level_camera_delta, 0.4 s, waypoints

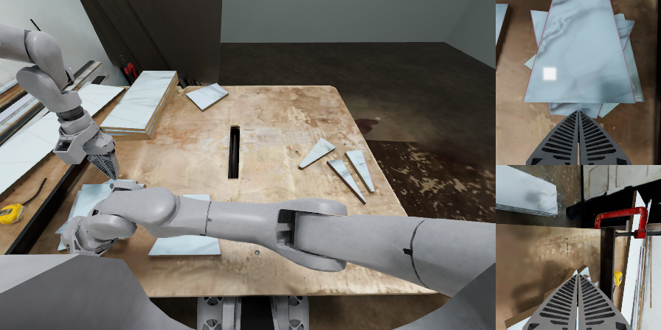R -460 551 184, -71 70 5, -70 -71 0, 0. L -465 550 431, -1 100 -6, -100 -1 0, 0. Base. Head 0 49. Camera 635, 0 75 66, 100 0 0

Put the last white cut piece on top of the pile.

R536462490501500500500 L539466500499499504500 B500500500 E500499
